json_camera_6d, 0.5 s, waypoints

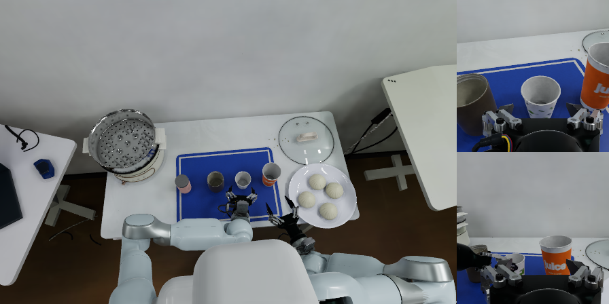R 198 201 1178, -37 -73 57, 93 -28 25, 90. L 61 158 1281, 7 -47 88, 100 7 -4, 89. Camera 1313, -1 -42 -91
{"right": {"position": [0.198, 0.201, 1.178], "rotation": [0.028, -0.620, -0.784, 0.927, -0.278, 0.253], "gripper": 0.090}, "left": {"position": [0.061, 0.158, 1.281], "rotation": [0.045, -0.880, -0.472, 0.996, 0.074, -0.042], "gripper": 0.089}}

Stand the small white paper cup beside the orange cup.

{"right": {"position": [0.198, 0.201, 1.178], "rotation": [0.034, -0.616, -0.787, 0.928, -0.274, 0.254], "gripper": 0.090}, "left": {"position": [0.063, 0.164, 1.267], "rotation": [0.045, -0.876, -0.480, 0.996, 0.078, -0.050], "gripper": 0.090}}
